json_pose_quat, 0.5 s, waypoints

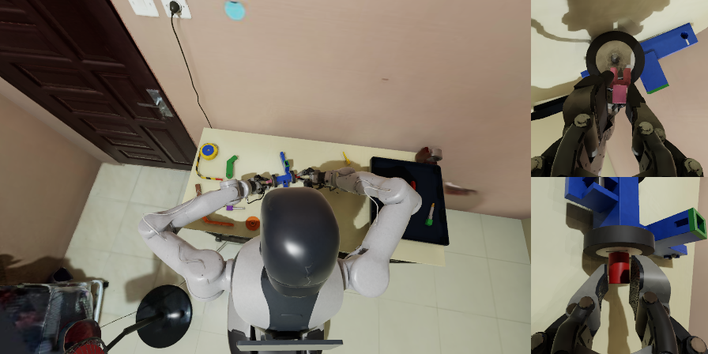R 458 -109 43, 23 86 -47, 75 15 65, 20. L 418 54 78, 40 -63 -67, 91 22 34, 12. Camera 26 56 1227, 34 1 -94, -1 -100 -1
{"right": {"position": [0.458, -0.109, 0.043], "rotation": [0.125, -0.415, -0.748, -0.502], "gripper": 0.020}, "left": {"position": [0.418, 0.054, 0.078], "rotation": [0.393, 0.618, 0.673, -0.105], "gripper": 0.012}}

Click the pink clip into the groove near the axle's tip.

{"right": {"rotation": [0.126, -0.415, -0.748, -0.502], "gripper": 0.000}, "left": {"position": [0.417, 0.046, 0.072], "rotation": [0.390, 0.625, 0.665, -0.124], "gripper": 0.000}}
